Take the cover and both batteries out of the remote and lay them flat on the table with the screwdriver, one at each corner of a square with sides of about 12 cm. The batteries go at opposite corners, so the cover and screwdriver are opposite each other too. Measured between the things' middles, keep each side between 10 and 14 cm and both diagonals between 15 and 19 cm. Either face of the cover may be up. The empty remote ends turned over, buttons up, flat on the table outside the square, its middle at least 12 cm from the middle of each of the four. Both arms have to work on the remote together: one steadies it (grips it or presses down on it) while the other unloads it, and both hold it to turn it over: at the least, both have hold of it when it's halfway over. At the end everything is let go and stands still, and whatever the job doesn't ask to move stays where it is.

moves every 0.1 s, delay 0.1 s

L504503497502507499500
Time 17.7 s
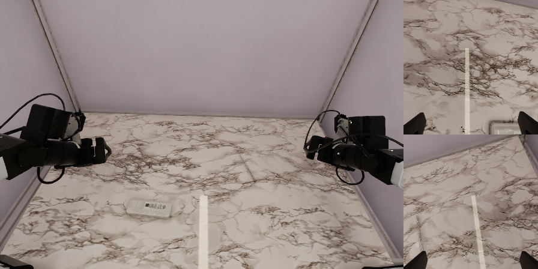C541 R603623381493563577596524488095 L434622370518571568597474501094

L508507494505515499500
L512509492508522498500
L516502494512526496500
L521495497515529495500
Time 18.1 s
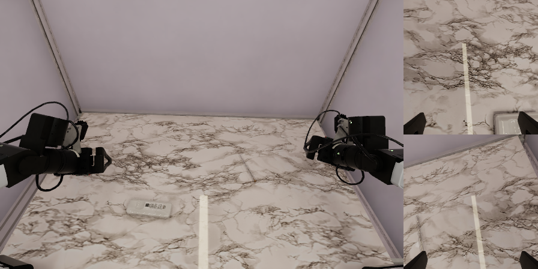C541 R603623381493563577596524488095 L434629366525572564596474492094

L524492498516530495500
L524493496516531495500
L524493495516532495500
L523494494517532494500
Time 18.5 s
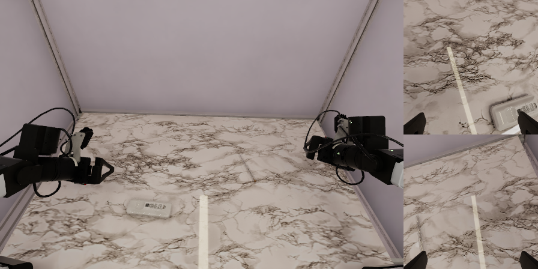C541 R603623381493563577596524488095 L438632364543567561590472468094

L524495494517532494500
L524498493516533494500
L524499492515533495500
L523498491515533495500
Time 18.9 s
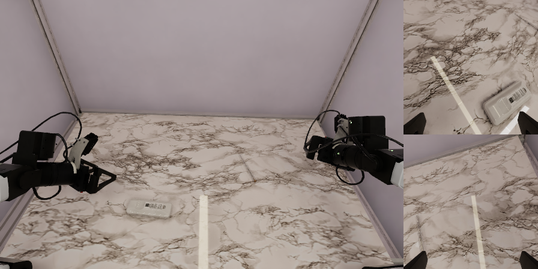C541 R603623381493563577596524488095 L441634361560559553578472443094

L522498489516532494500
L522499487515532494500
L521499487515532493500
L520500487515532493500
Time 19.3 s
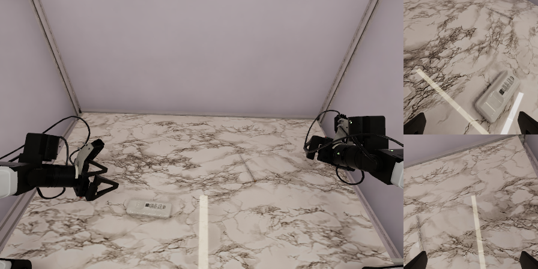C541 R603623381493563577596524488095 L446637359575554540559475423094

L518499488515532493500
L516496490515531492500
L515493492516531492500
L514499492515530491495
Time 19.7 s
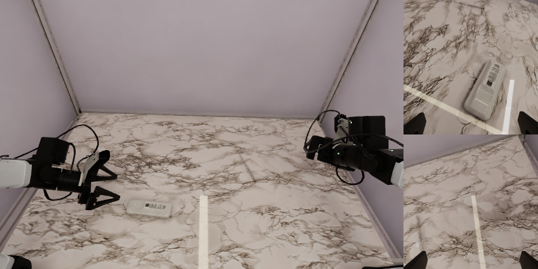C541 R603623381493563577596524488095 L449643355584549522535480408094

L512504491513528491495
L510505490510523492500
L508502492509519492494
L506498495508515492494
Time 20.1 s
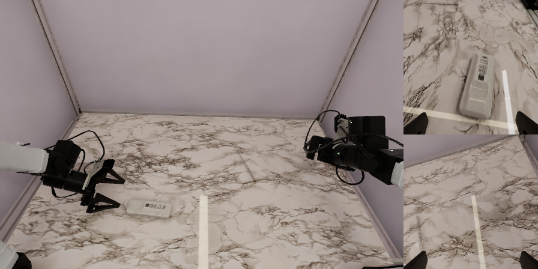C541 R603623381493563577596524488095 L451649353589546504512487401089

L505496498507512492500
L505496499505510492500
L505495499504509492500
L505494500503507492500
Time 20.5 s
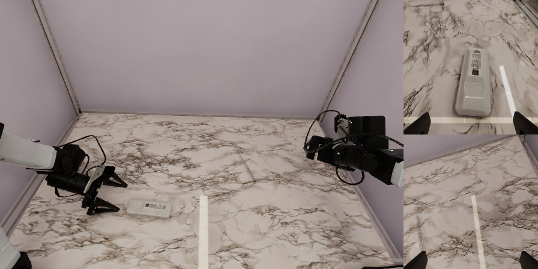C541 R603623381493563577596524488095 L451653353589545497500494400085

L504494501502507492500
L504494501501506492500
L504491502500504493500
L504488501500502493500
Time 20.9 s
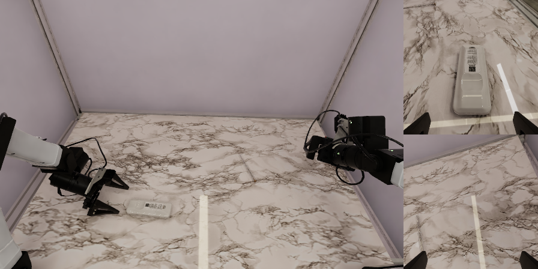C541 R603623381493563577596524488095 L451656352589544492493496400085

L504486501499501493500
L504486502499500493500
L504486502499500493500
L504486503499500493500
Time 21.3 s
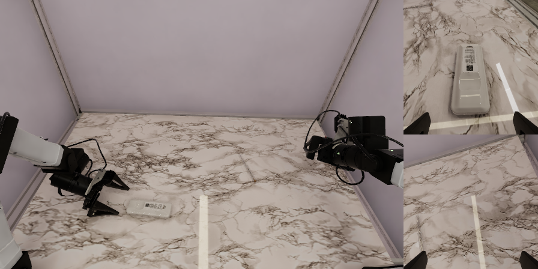C541 R603623381493563577596524488095 L451656352589544491491497400085

L504487503499500494500
L503491502498499496500
L502496500498499498500
hold
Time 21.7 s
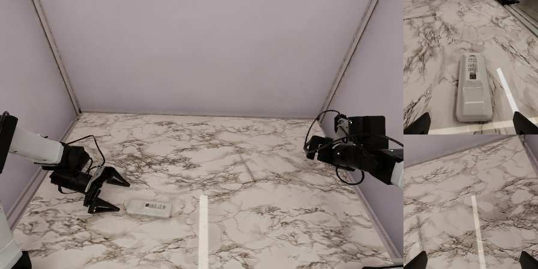C541 R603623381493563577596524488095 L452652353592539491491498400085

hold
hold
hold
hold
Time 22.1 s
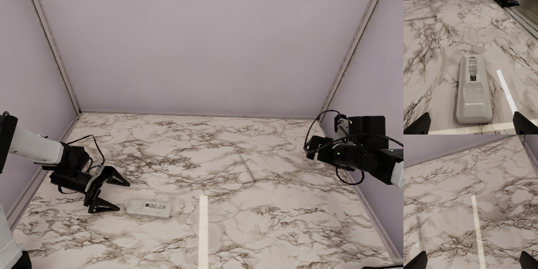C541 R603623381493563577596524488095 L452652353592538491491497400085

hold
hold
hold
hold
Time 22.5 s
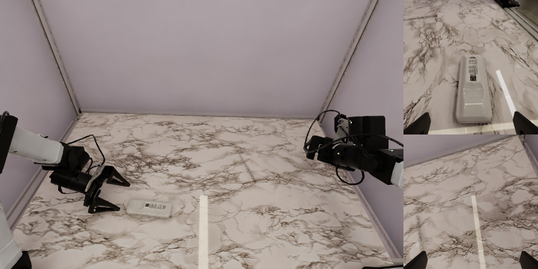C541 R603623381493563577596524488095 L452652353592538491492496400085

hold
L506510497
L510517496
L513521495
L515519497502500500495
L514517499502500500495
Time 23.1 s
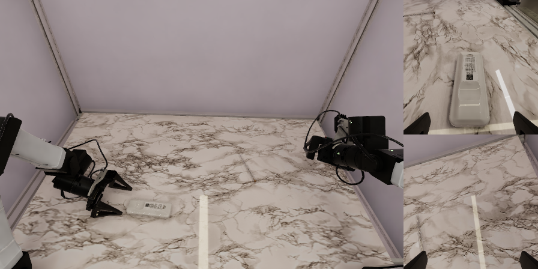C541 R603623381493563577596524488095 L454656351592539491492495400084

L512515501
L510511502
L509510502
L508510500
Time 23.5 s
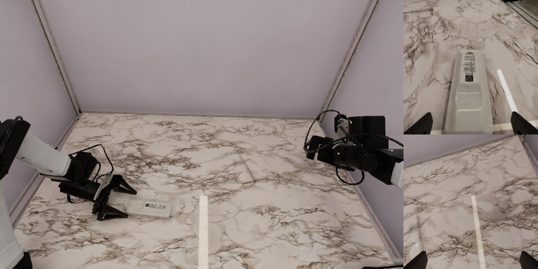C541 R603623381493563577596524488095 L458659351592539492492497400080

L509510499
L509511498
L508509498
L505507499500500501485
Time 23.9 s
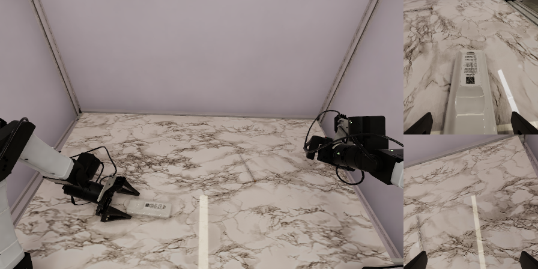C541 R603623381493563577596524488095 L460661351592539492493497400080

L503506499500500501485
L502505499500500501491
L502505498
L501505497
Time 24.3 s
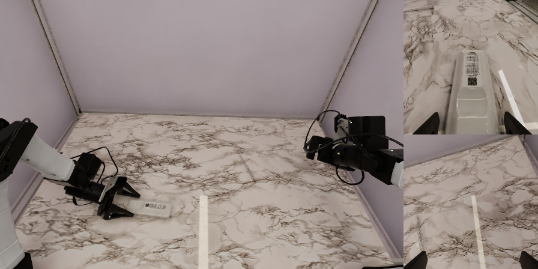C541 R603623381493563577596524488095 L460661352592538493493497400066

L501505498
L500504499500501501462
L500503500500500501462
L500501500501500501476
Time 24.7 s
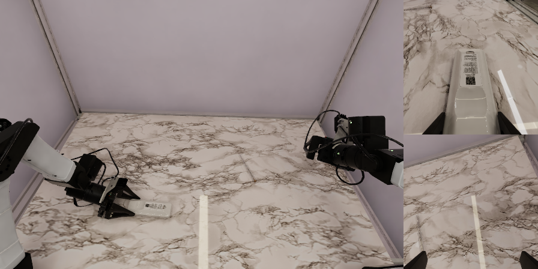C541 R603623381493563577596524488095 L461662351592538492493496400052

L500501500501500501478
L500501500501500501478
L499501500501500501478
hold
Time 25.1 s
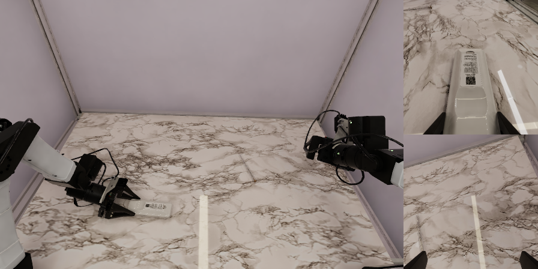C541 R603623381493563577596524488095 L461662351592538492493497400051

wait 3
L507490495500496501490
L516478490500493501490
L523467486500490501490
R487503493499495499500 L528465493501486499490
R473507487498490498500 L529467501503482497490
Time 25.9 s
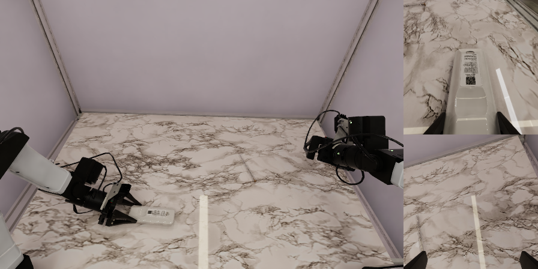C541 R603623381493563577596524488095 L465659343590542495497495400051

R462510481498486496500 L528472503502480496490
R457510477498484495494 L530476504502479495490
R459509476498484495494 L531475506504478494490
R462508478498486494500 L531476507505477493490
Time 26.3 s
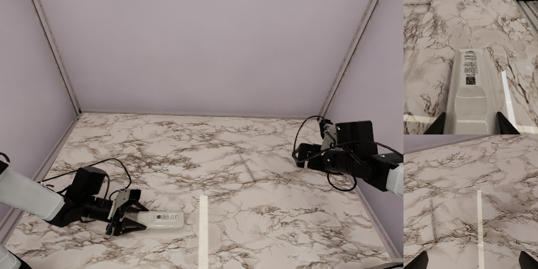C541 R591626376483566573597523502091 L472657337588546507511493401051

R464510478498486494500 L531475507506476493490
R464511477498486493500 L531473508507475492490
R465511477498486493500 L531471509508475491490
R465511478499486493494 L531471509508475490490
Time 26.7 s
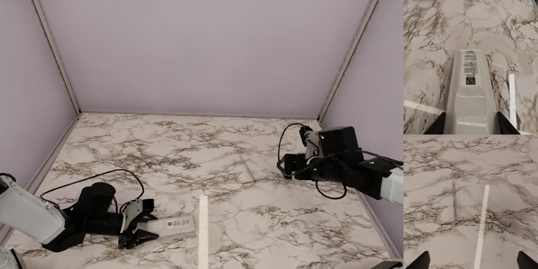C541 R578628370473568568596520518089 L481659332584550520526495404051

R465511479499487493494 L530471509507474490490
R466513479498487493500 L529473508506474490490
R465515480497487493500 L530475507505473490490
R465515480497487493500 L533474508505473490490
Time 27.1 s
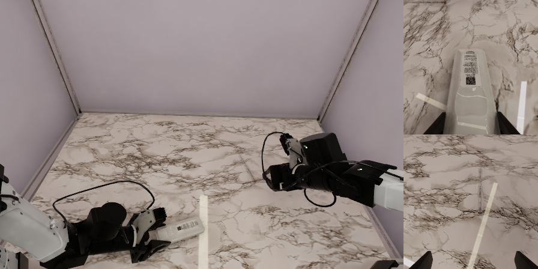C541 R566630364466570563593517532084 L488658328580550534540500408051

R465513481498487493500 L536471508505473489490
R463509482500486494495 L536472507504473489490
R461505484500486495495 L533475505503473490490
R460501486501486496500 L531479503502473491490
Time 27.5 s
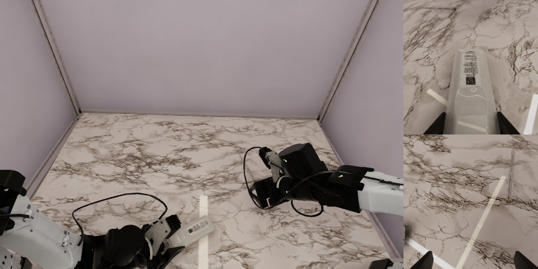C541 R554638355461577551587513547081 L498656324572547552557503418051

R457498488502486497500 L526486503502476492490
R455497487502486497500 L521493504501478492490
R455498487502486497500 L517499505501481493490
R454498487502485498494 L513504506501485493490
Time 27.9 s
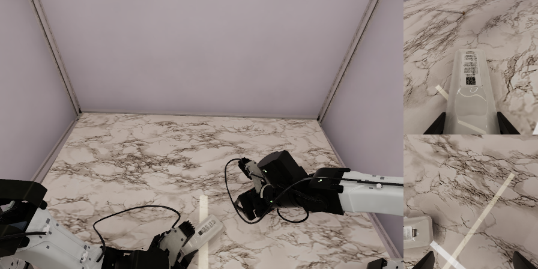C541 R542641348457580542579511560080 L505657321562545564570504429051

R455498486502485498494 L512505506501490492490
R454499486501485498500 L510505507501493491490
R457503485501486499500 L509506506501495493490
R463506486501488500500 L508507505500497495490
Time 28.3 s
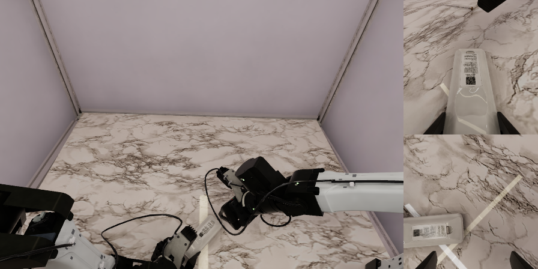C541 R530644343456583535570508571075 L506661322558542570576503435051

R471508487501491501500 L507508503500498497490
R475502492502494502500 L506507502
R477500496503496504500 L505508502
R479499498503497505500 L504508501
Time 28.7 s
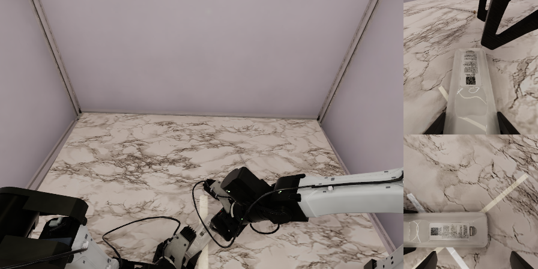C541 R525650338456585529565507576075 L507662323558539571577500437051

R481499500503498505500 L503509500499500503490
R484500500503499504500 L502510500498501504490
R487502499502499503500 L502510500498501504490
R488503498502500503500 L502511500498501504490
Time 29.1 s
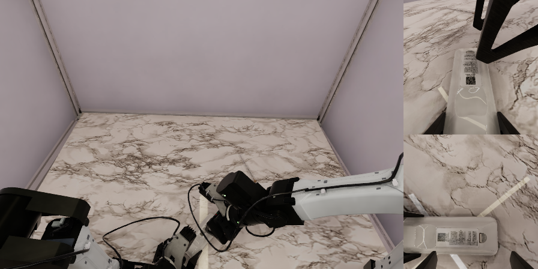C541 R522651338454584529563507577075 L507662323558538572578500437051

R490504498502500503500 L501512500498501505490
R491505498502501503500 L501512500498501505490
R494504499 L501512500498501505490
R496504500 L501512500498501505490
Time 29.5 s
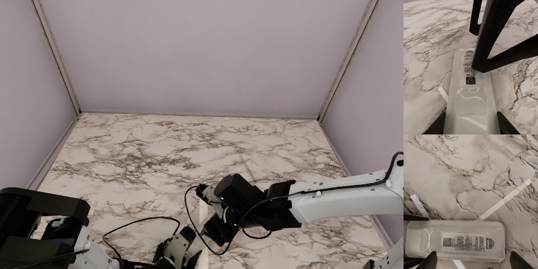C541 R519652337453583529562508578074 L507662323558538572578500437051

R497502501 L501512500498501505490
R498502501 L501511500499501505490
R498502500 L500511499499501505490
R498502500 L499511498499501505490
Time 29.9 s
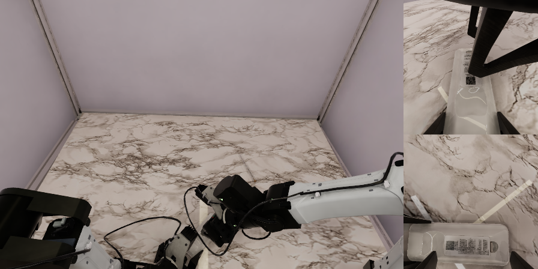C541 R519653337452583529562508578074 L508662323558538572578499437051

R499502500 L498511498499501505490
L498510499499501504490
L497510499499502505490
L496509499499502505490
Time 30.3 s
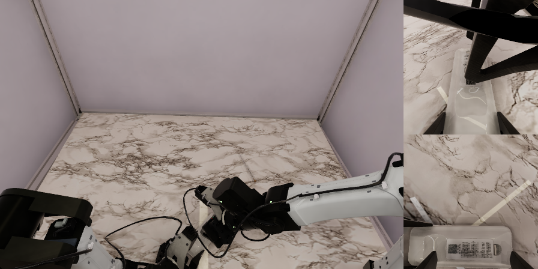C541 R519653337452582531563508577074 L509662323558538572578499438051

L496509498499502505490
L497509497499502505490
L497509497499502504490
L496509498499502505490
L496509498499502504490
R498504499500499499500 L496509498499502505490
R496507498 L497509497499502505490
R496508498500498498500 L497509497499502504490
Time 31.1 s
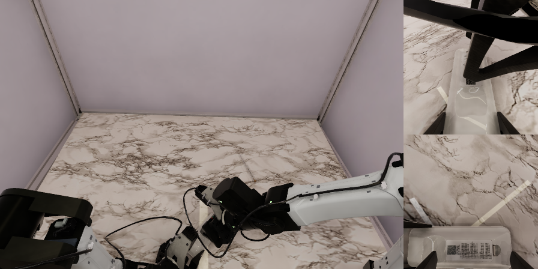C541 R519654337452582531563508577074 L509662323558538572578499438051

R496507499501499498500 L497509498499502504490
R497505501503499499500 L496509498499502504490
R497501502503499500500 L496509498499502504490
R497502502503499500500 L497509497499502504490
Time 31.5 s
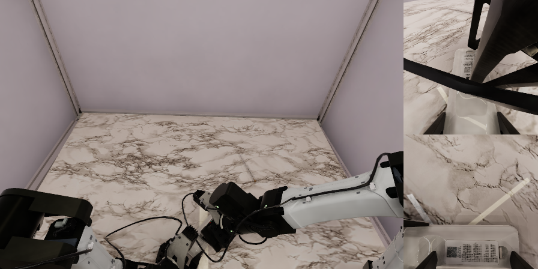C541 R518657336454584530563506578074 L509662323558538572578499438051

R498505501503499499500 L497509497499502504490
R499505500503499499500 L497509498499502504490
R500505499 L496509498499502504490
R501504498 L496509498499502505490
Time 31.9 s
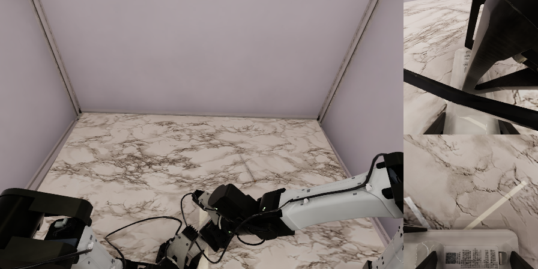C541 R517657337454582534563504577074 L509662323558538572578498438051

R501504498 L497509498499502505490
R501504498 L497509498499502505490
R501504498 L496509498499502505490
R501504498 L497509497499502505490
R501504498 L497509497499502505490
R501504498 L497509497499502505490
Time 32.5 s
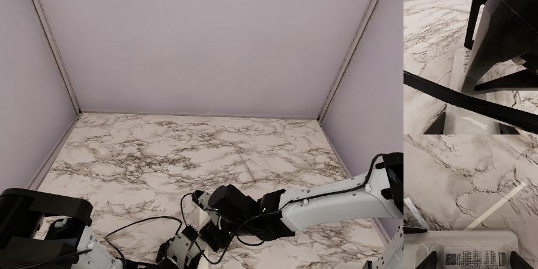C541 R517657337454582534563504577074 L509662323558538572578498438051

R502504498 L496509498500502505490
R502503498 L496509498500502505490
R502503497 L496509498500502505490
R503503497 L496509498500502505490
